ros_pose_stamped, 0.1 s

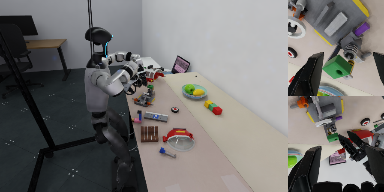R 205 -72 188, 30 58 -76, -64 71 29, 53. L 295 90 88, 19 -37 -91, 1 93 -38, 61. Camera 69 -845 587, 20 83 -53, 97 -23 0
right_pose: {position: {x: 0.2054, y: -0.0715, z: 0.1877}, orientation: {x: -0.291, y: 0.892, z: 0.243, w: 0.247}}
right_gripper: {position: 0.0526}
left_pose: {position: {x: 0.2947, y: 0.0895, z: 0.0885}, orientation: {x: -0.015, y: 0.977, z: -0.192, w: 0.094}}
left_gripper: {position: 0.0611}

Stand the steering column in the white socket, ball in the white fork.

right_pose: {position: {x: 0.2196, y: -0.0664, z: 0.1875}, orientation: {x: -0.233, y: 0.897, z: 0.274, w: 0.257}}
right_gripper: {position: 0.0523}
left_pose: {position: {x: 0.2912, y: 0.1243, z: 0.0815}, orientation: {x: -0.050, y: 0.977, z: -0.163, w: 0.127}}
left_gripper: {position: 0.0621}
